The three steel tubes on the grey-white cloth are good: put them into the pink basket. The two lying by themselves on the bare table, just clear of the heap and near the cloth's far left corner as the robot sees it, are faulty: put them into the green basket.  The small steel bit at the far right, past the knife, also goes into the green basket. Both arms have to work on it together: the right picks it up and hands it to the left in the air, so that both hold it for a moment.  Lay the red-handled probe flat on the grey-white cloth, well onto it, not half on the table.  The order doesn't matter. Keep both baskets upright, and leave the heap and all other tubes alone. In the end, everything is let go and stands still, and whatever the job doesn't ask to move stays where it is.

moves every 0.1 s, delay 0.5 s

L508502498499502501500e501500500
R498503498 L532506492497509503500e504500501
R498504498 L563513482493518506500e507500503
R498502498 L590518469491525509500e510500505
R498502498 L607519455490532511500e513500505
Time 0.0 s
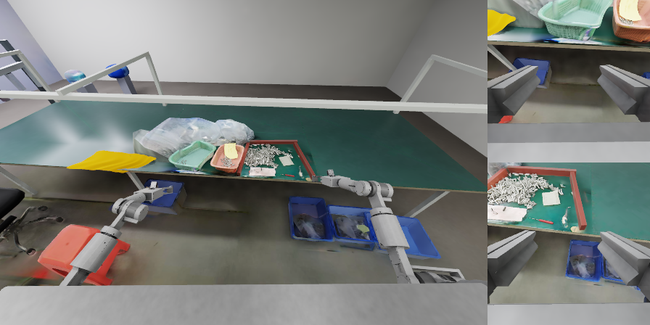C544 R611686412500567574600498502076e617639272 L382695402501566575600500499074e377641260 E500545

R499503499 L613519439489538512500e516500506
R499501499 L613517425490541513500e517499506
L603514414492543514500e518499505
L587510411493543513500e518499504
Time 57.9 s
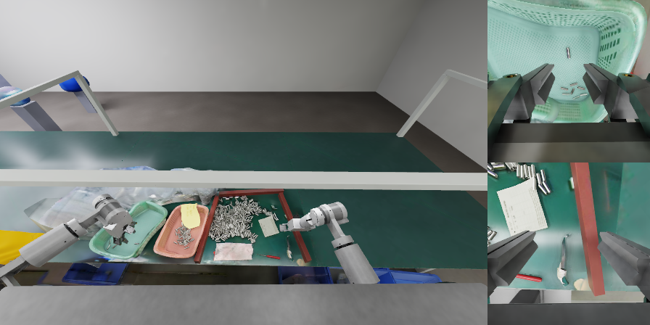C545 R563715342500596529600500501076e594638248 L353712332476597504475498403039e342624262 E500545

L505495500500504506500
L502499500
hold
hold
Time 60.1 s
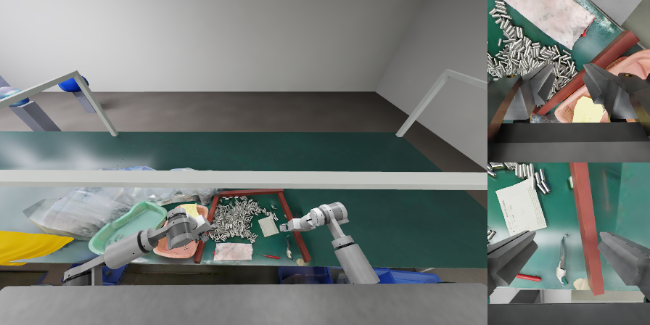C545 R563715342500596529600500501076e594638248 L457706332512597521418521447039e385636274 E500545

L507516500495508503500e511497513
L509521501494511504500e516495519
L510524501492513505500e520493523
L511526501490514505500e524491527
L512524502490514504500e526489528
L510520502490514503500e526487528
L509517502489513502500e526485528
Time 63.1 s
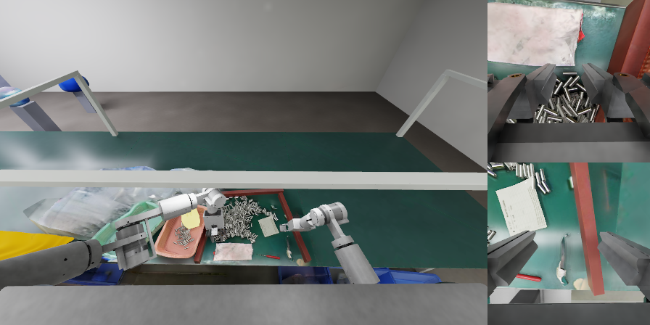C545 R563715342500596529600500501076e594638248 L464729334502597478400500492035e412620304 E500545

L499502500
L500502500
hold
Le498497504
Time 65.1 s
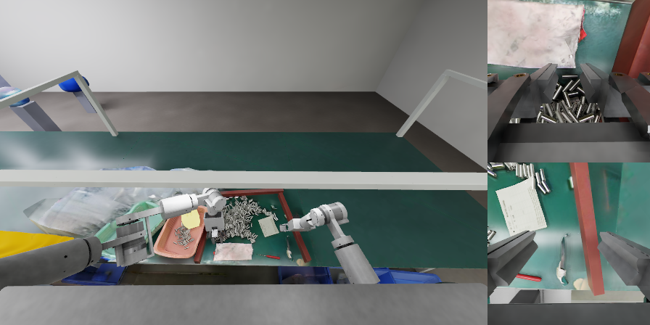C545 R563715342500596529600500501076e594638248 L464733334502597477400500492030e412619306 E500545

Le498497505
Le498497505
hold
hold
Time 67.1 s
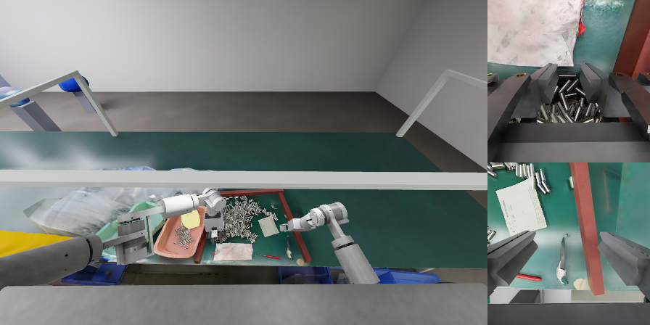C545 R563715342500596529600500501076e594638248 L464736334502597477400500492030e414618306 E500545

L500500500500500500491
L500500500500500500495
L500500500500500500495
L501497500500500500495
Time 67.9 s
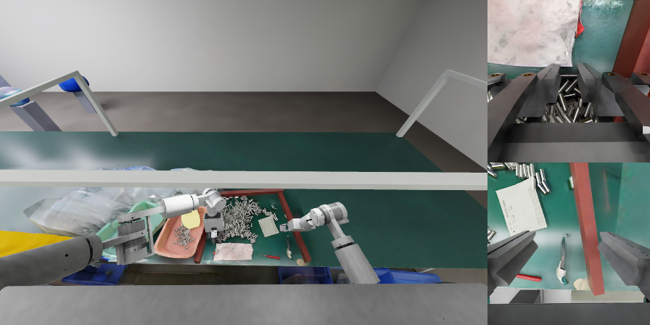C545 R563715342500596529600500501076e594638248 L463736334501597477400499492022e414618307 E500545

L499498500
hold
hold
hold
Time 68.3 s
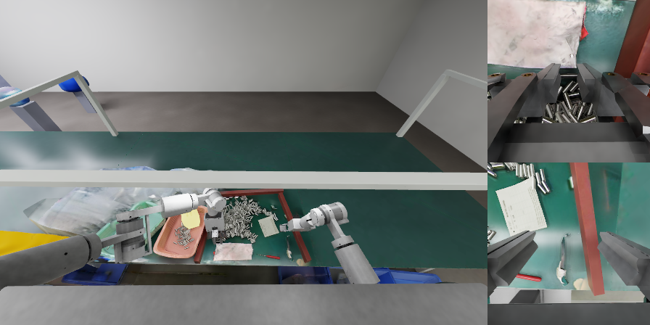C545 R563715342500596529600500501076e594638248 L465733334502597477400500492022e412617308 E500545

L499495500
L500490500501500500500
L500488500502499499500
L499488500502499499500
L498489500503499499500
L498488500503499499500
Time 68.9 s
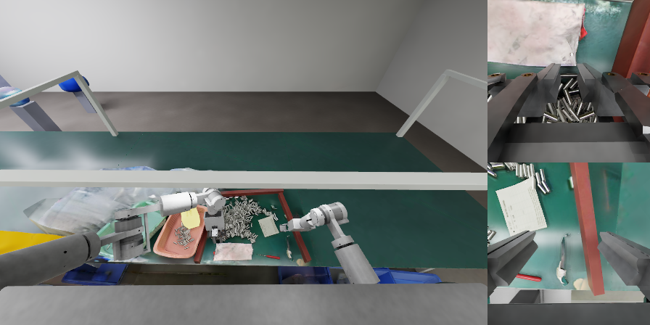C545 R563715342500596529600500501076e594638248 L465732334502597477400500492022e410617309 E500545

L498489500503499499500
L499488501504498498500
L498488500504498498500
L497489500505499498500
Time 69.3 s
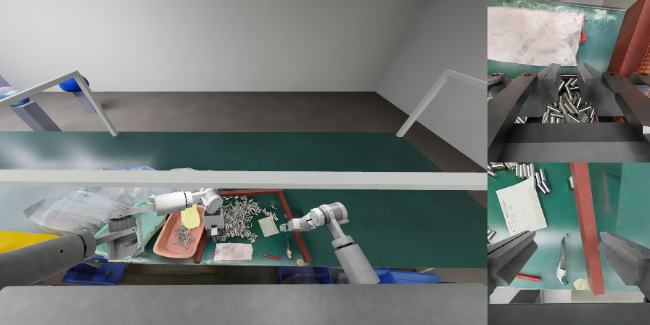C545 R563715342500596529600500501076e594638248 L465726334504598480400502491022e404618309 E500545

L498489500506498498500
L497489500506497497500
L497488500506498497500
L497489500507497497500
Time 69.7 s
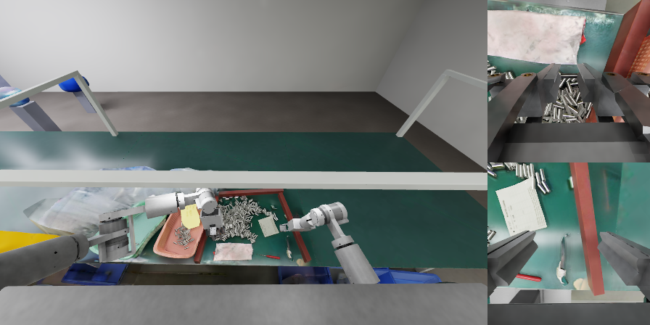C545 R563715342500596529600500501076e594638248 L465721334507599486401505489022e397619308 E500545

L497489500509496496500
L496489499509496496500
L495489499511496495500
L495489500513495494500
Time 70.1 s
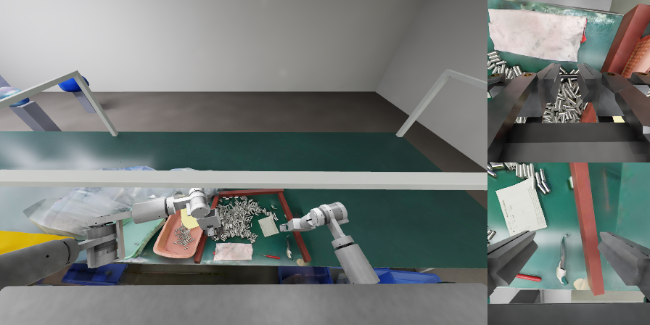C545 R563715342500596529600500501076e594638248 L465716334511599495401510486022e388622305 E500545

L497494498507497496500
L499500498
hold
hold
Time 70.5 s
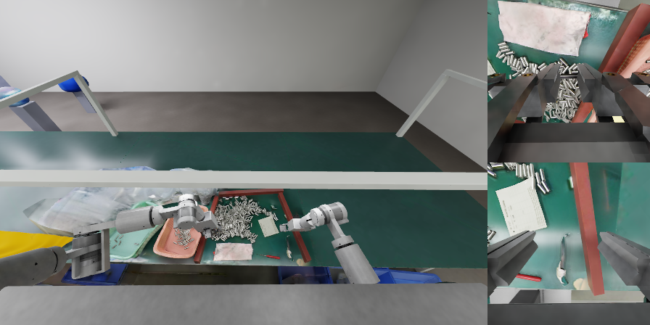C545 R563715342500596529600500501076e594638248 L464711334517598509403518482022e380625299 E500545

hold
hold
L479502512501495503500e493500497
L423505538504481509500e475500486
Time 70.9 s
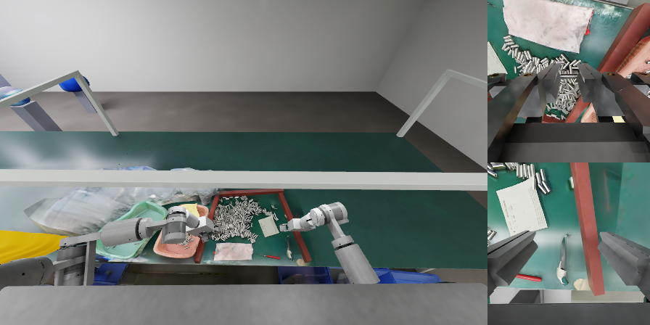C545 R563715342500596529600500501076e594638248 L462710333520596517405524480022e373627292 E500545

L359505558507467515500e456499475
L401504534504478511500e470498482
L387497524504477513500e470496480
L352488524506469517500e462494474
L373488513505475515500e468493479
L450494502502491506500e486497490
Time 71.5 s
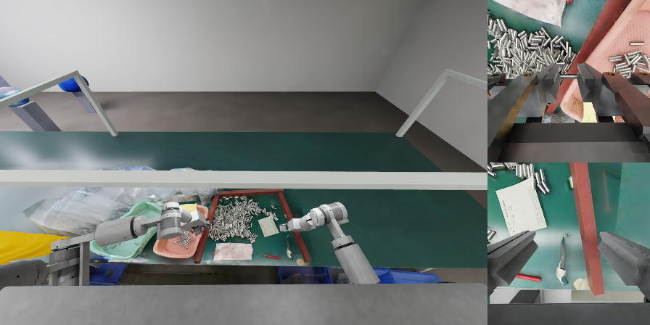C545 R563715342500596529600500501076e594638248 L441710345508597525409517463022e367627289 E500545

L491499500
hold
hold
hold
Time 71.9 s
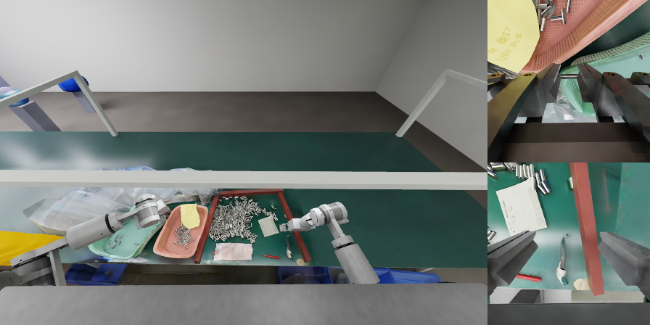C545 R563715343500596529600500501076e593638248 L386707357476593529428503431022e353625280 E500545

L486513491497496499500e496500493
L453539470490488497500e490501480
L430556450485483496500e486501470
L444544454488485496500e489500475
L475519477495492498500e495500488
L495504496
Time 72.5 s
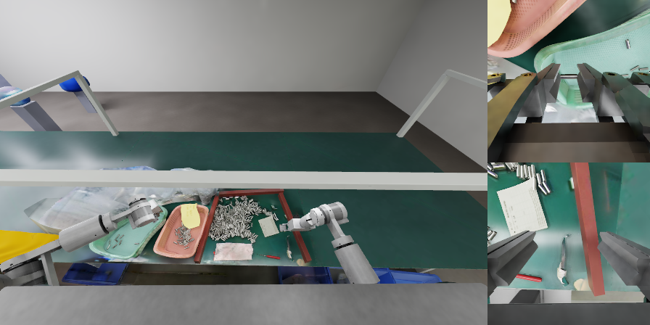C545 R563715342500596529600500501076e594638248 L378708356472592528432502427022e350625277 E500545

hold
hold
hold
hold
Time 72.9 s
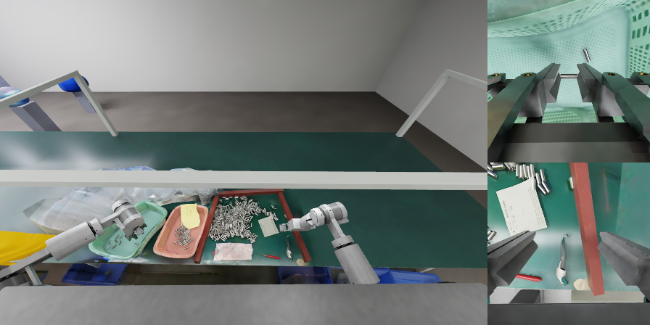C545 R563715343500596529600500501076e593638248 L355725340473596507448491415022e346625268 E500545

L498502500498500493500
L497504500496500487500
L495506500496499486500
L496509500497499487500
L498510501498499490500
L498510500498500493500
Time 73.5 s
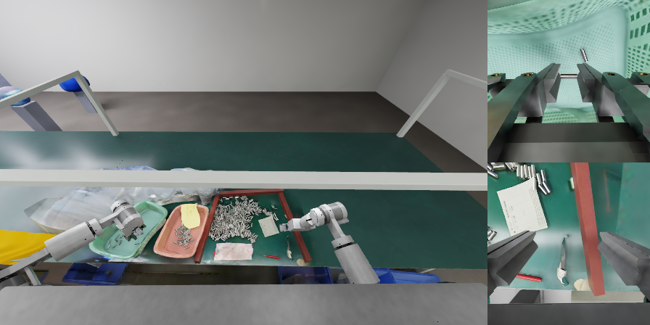C545 R563715342500596529600500501076e593638248 L356726339476597506447492415022e345625268 E500545

L500505500499500496514
L500500500500499499513
L501500500500500500510
hold
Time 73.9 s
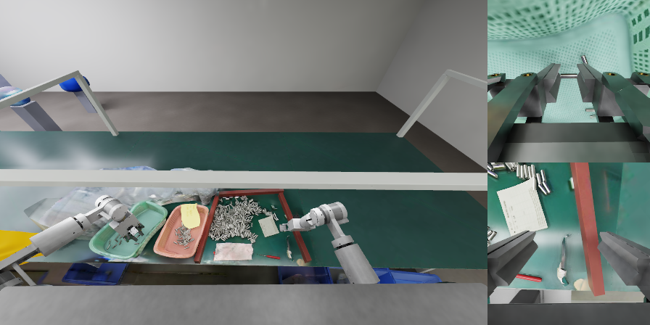C545 R563715342500596529600500501076e593638248 L354729339495600501447498415022e340622268 E500545

hold
hold
hold
L500495500500499500500
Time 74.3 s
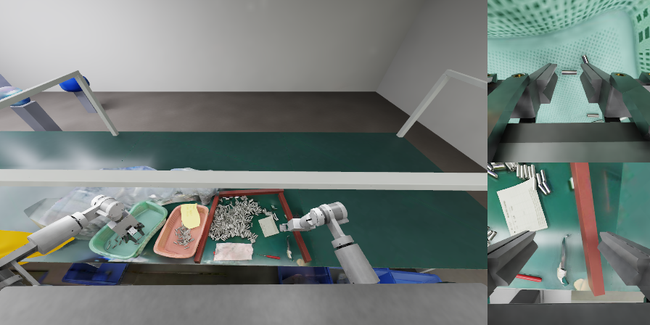C545 R563715342500596529600500501076e593638248 L354731339500600500447500415032e339621269 E500545

L500489501501498501500
L500488500502497501500
L501488500502496501500
L501488500502494502500
L501487501503494503500
L501488500503494503500
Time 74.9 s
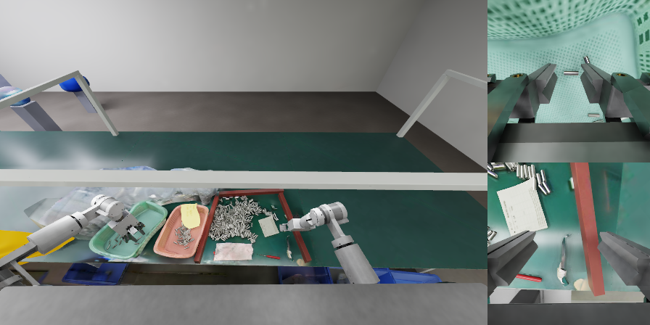C545 R563715342500596529600500501076e593638248 L355730340500600501447500415032e339621269 E500545

L502488500503492503500
L502488500504491503500
L503489500505491503500
L503489500505490504500
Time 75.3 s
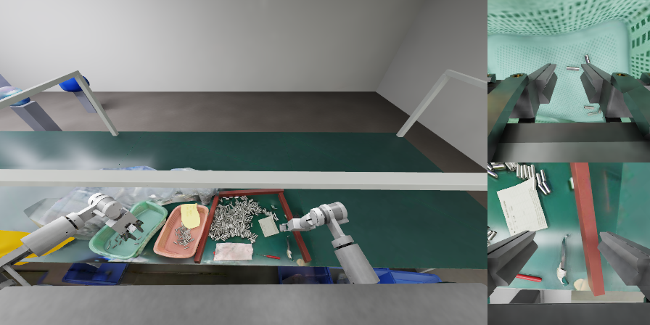C545 R563715342500596529600500501076e593638248 L355724341497600504454502411032e338621266 E500545

L504489501505490504500
L505489501505489504500
L505490501506487505500
L506490502506487505495
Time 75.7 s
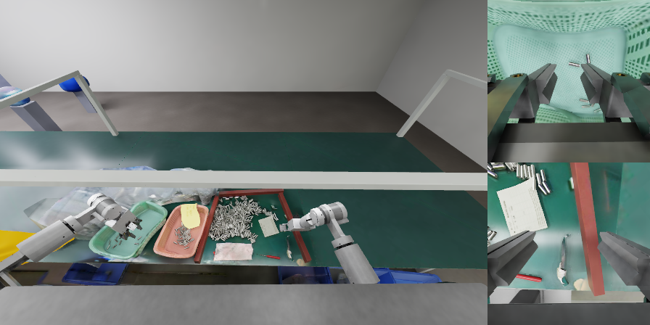C545 R563715342500596529600500501076e594638248 L356719341492599509466506406032e339622263 E500545

L507490501506487505495
L507490501507486506495
L508491502507486506494
L509492502507486505495
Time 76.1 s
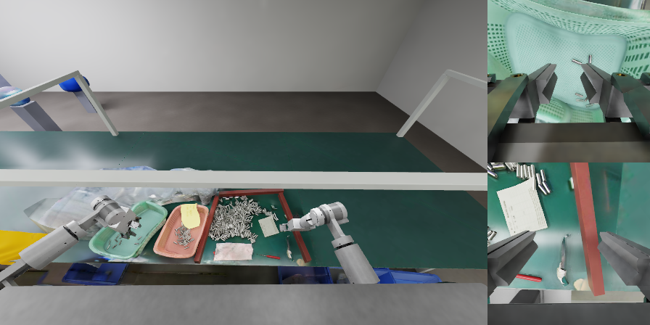C545 R563715342500596529600500501076e594638248 L357714342483597515483512402032e344625259 E500545

L509492502507485505500
L508493502507485505500
L509493503507486505500
L507495502505491504500
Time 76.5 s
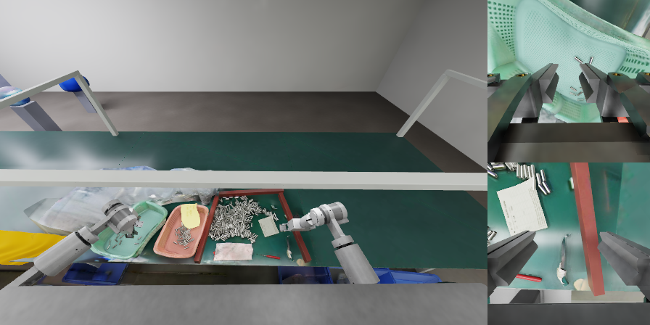C545 R563715342500596529600500501076e594638248 L360710341471594519503521402027e352630257 E500545

L504497501503494503500
L503498501502494502500
L504498502502495502500
L504498501503495502500
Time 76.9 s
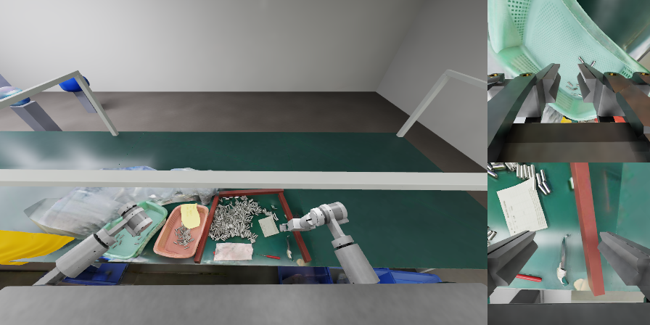C545 R563715342500596529600500501076e594638248 L363707342459589521523532408023e363635258 E500545

L503498500502496502500
L502499500
hold
hold
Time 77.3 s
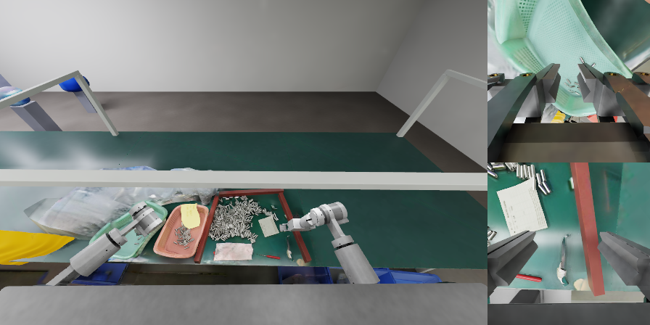C545 R563715342500596529600500501076e594638248 L365706343453586521531538413023e369636259 E500545

hold
R500501501500502501500e500500501
R503503502499507502500e498500505
R506505504497513502500e495499509
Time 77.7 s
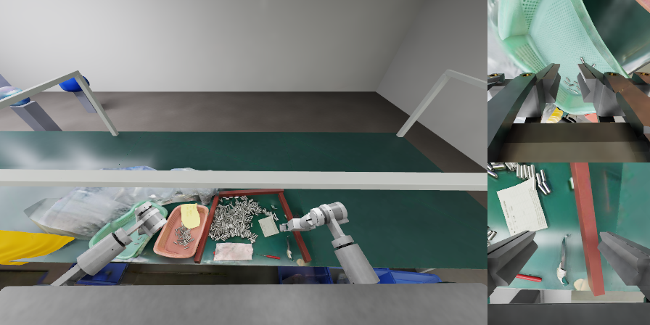C545 R563715342500596529600500501076e594638248 L366705343451585521534540415023e372637260 E500545

R508507505496518503500e492498514
R509509506495523504500e491498516
R508511505494527505500e490497519
R506510505494529505500e489496519
R505510503494530505500e488495520
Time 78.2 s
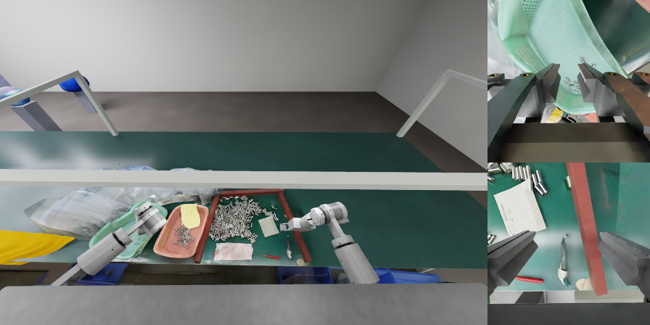C545 R565716343500596528600502493076e593638249 L366705343451585521534540415023e372637260 E500545

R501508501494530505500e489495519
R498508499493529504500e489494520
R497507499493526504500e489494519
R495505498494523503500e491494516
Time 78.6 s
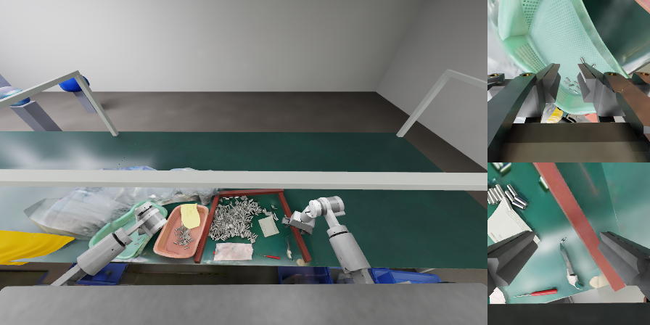C545 R568720345503598520590506456076e589637256 L366705343451585521534540415023e372637260 E500545

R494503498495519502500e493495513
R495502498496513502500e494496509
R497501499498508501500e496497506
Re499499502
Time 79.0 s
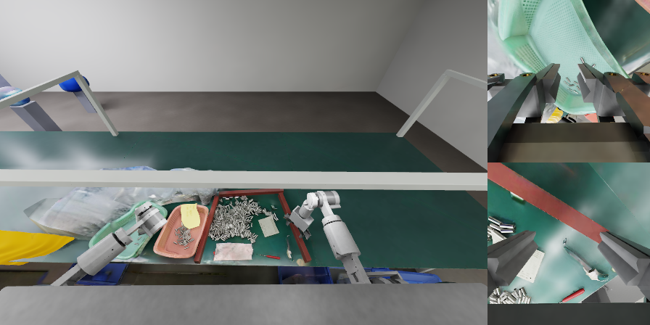C545 R569725345502600508560505420076e585635264 L366705343451585521534540415023e372637260 E500545

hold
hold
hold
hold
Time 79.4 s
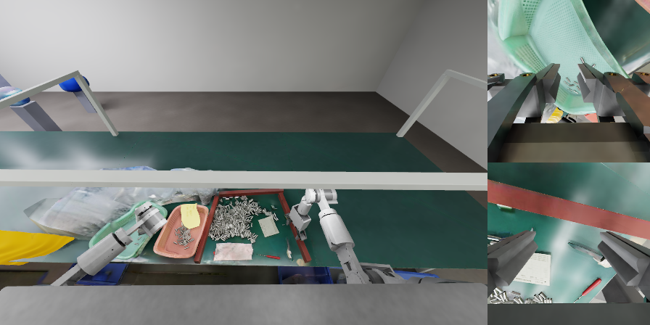C545 R567726344500600501538501407076e582633270 L366705343451585521534540415023e372637260 E500545

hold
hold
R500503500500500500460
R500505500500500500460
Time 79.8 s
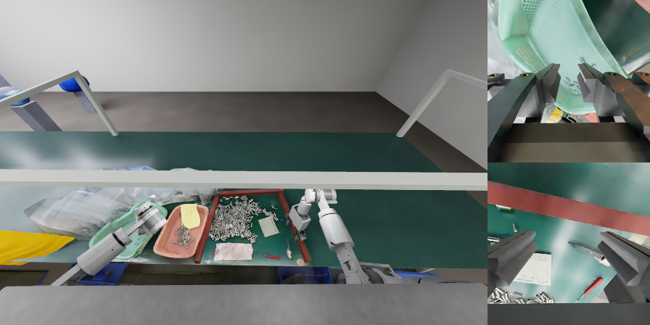C545 R567726344500600501536501407076e581633270 L366705343451585521534540415023e372637260 E500545

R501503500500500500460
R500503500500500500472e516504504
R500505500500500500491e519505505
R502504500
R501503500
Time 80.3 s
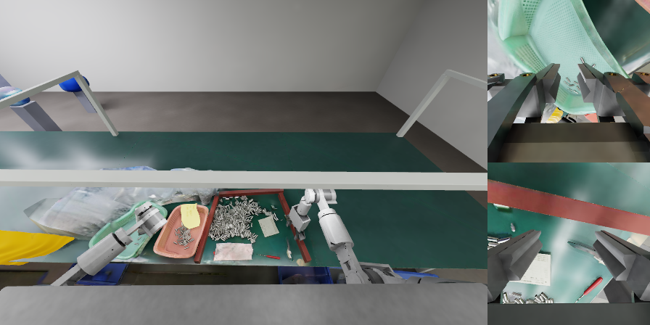C545 R567727344500600501537501407056e582633270 L366705343451585521534540415023e372637260 E500545

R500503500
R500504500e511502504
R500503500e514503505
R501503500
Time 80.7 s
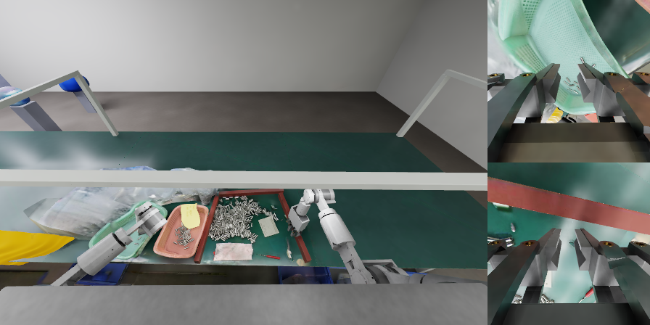C545 R566728344500600501537501407018e586635271 L366705343451585521534540415023e372637260 E500545

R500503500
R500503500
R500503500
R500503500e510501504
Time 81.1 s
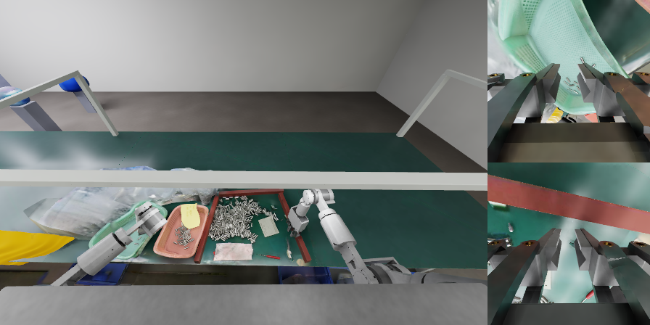C545 R566730344500600501536501407018e588635272 L366705343451585521534540415023e372637260 E500545

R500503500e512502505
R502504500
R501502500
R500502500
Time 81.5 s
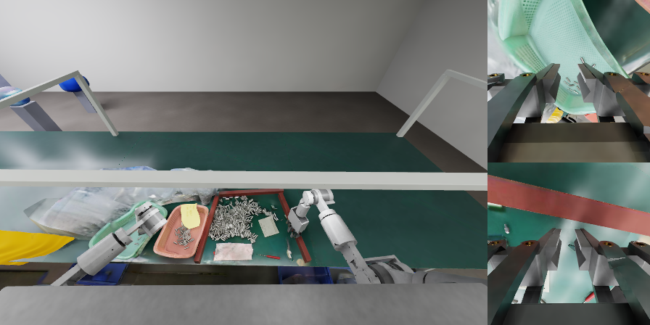C545 R566731344500600501537501407018e590635272 L366705343451585521534540415023e372637260 E500545

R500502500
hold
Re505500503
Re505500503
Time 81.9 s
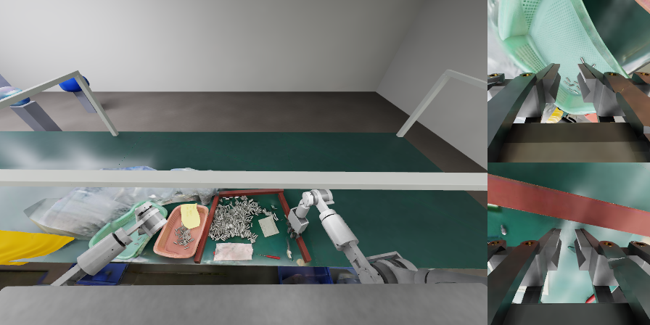C545 R566733344500600501537501407018e593636273 L366705343451585521534540415023e372637260 E500545

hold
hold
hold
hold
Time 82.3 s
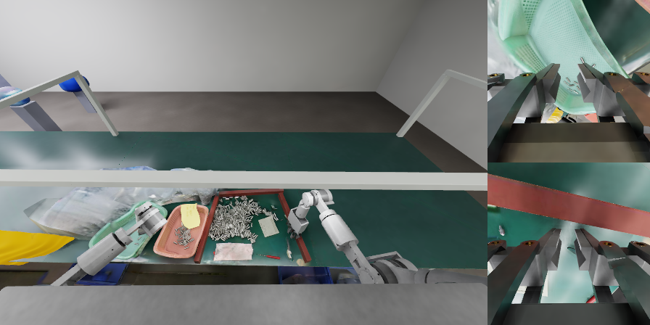C545 R566733344500600501537501407018e593636273 L366705343451585521534540415023e372637260 E500545

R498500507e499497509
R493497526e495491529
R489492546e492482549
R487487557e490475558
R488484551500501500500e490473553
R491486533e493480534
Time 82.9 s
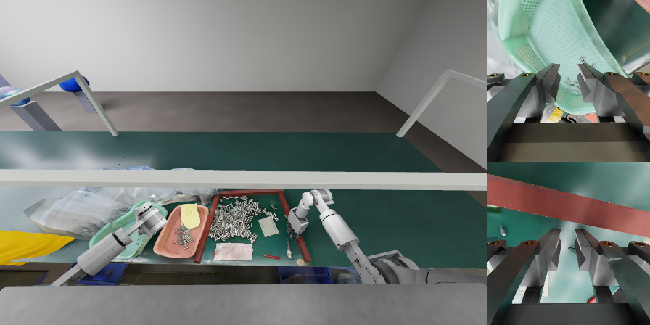C545 R566733344500600501537501407018e594635276 L366705343451585521534540415023e372637260 E500545

R497493514e498492513
R500498503
hold
hold
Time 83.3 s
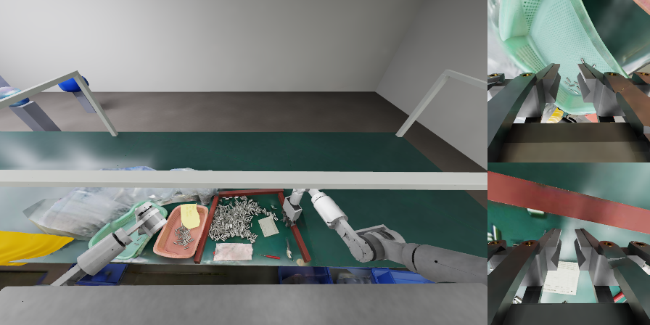C545 R562730362500600500537500407018e591629292 L366705343451585521534540415023e372637260 E500545

hold
R500502500
R500504500
R500505501
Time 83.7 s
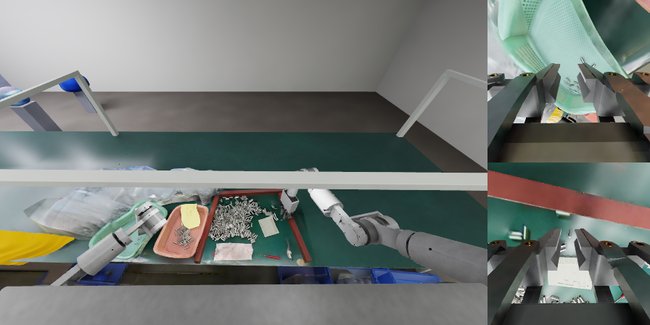C545 R560727369499600501536501407018e589624300 L366705343451585521534540415023e372637260 E500545

R500504501
R500503500
R500503500
R500503500
R501503501
R500503501
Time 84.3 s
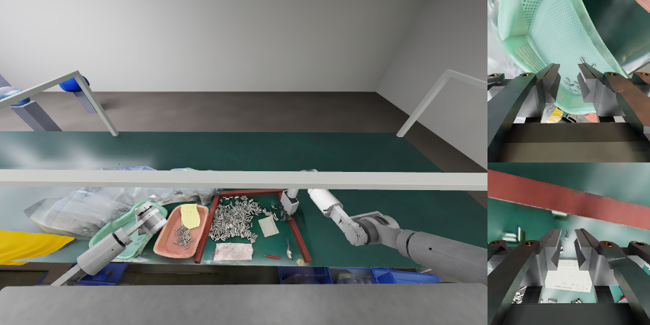C545 R560729368500600500536500407018e589624300 L366705343451585521534540415023e372637260 E500545

R500503500
R500503500
R500503500
R501502500
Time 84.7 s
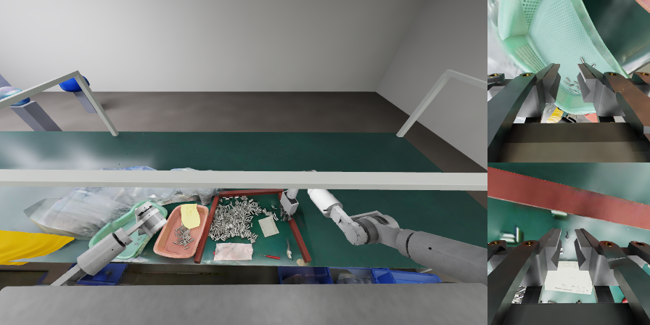C545 R560731368500600500536500407018e589624301 L366705343451585521534540415023e372637260 E500545

R501502501
R500502501
hold
hold
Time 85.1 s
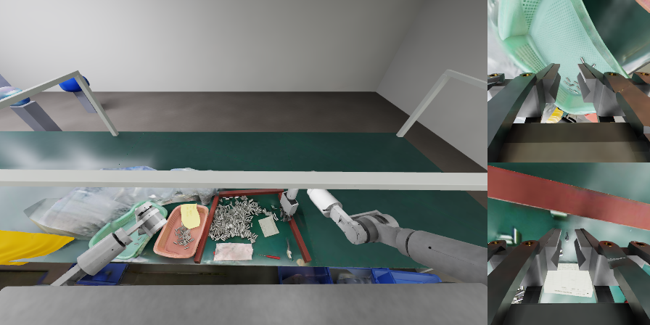C545 R560732368500600500536500407018e589624301 L366705343451585521534540415023e372637260 E500545

hold
hold
R501501501
R502501502
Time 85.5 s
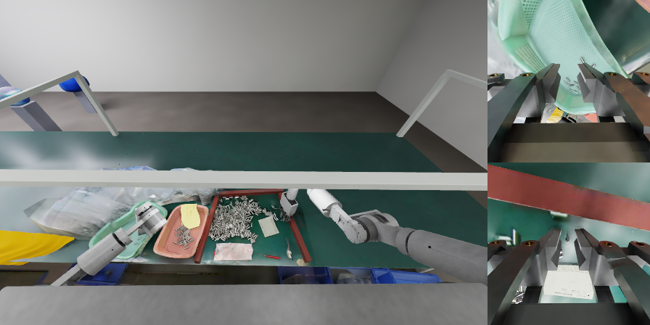C545 R560733368500600500536500407018e589623302 L366705343451585521534540415023e372637260 E500545

R502500502
R501502500
R500504500
R500504500
R500502500
R500503500
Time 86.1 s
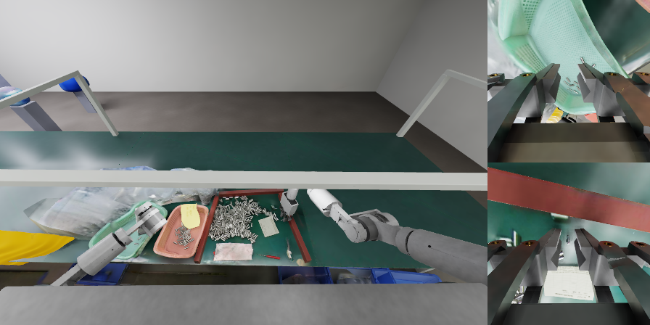C545 R561733368500600500536500407018e589623302 L366705343451585521534540415023e372637260 E500545

R500504500
R500503500
hold
hold
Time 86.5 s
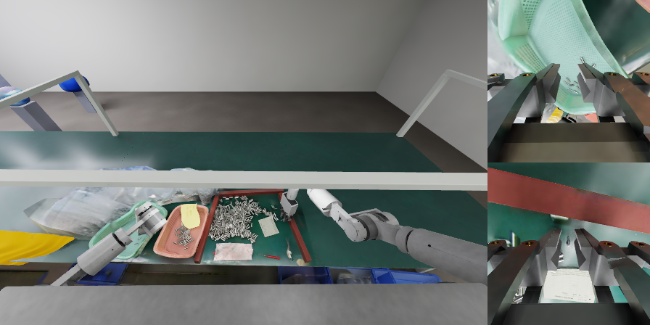C545 R561735368500600500536500407018e589623303 L366705343451585521534540415023e372637260 E500545

hold
hold
hold
hold
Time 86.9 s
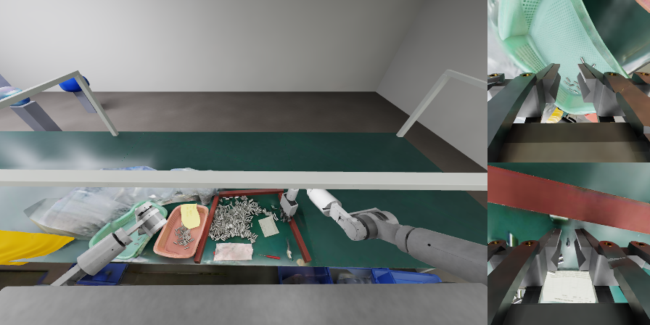C545 R561736368500600500536500407018e589622303 L366705343451585521534540415023e372637260 E500545

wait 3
R500501500
R500503500
R500503500
R500502500
R500501500500500500483
R500500500500500500483
R500500501501499500491
hold
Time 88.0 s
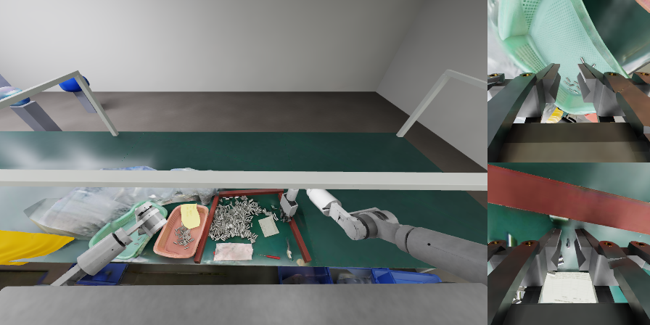C545 R561737368500600500536500407018e589622304 L366705343451585521534540415023e372637260 E500545

hold
hold
hold
hold
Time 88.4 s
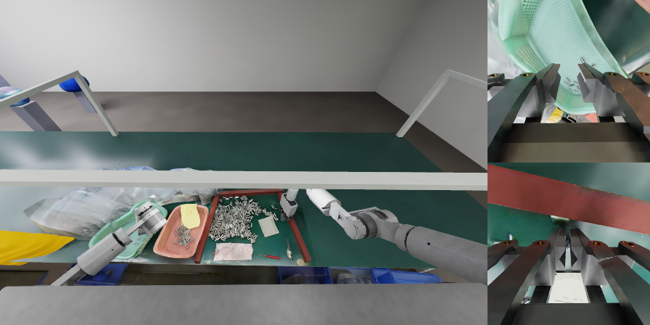C545 R561737369500600501536501407005e589622304 L366705343451585521534540415023e372637260 E500545

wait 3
R499495499502495503509
R498490499504491507500
R498491499505489508500
R499494497506487509500
R498495497506487509500
R498496497505487509500
R497496498506487509500
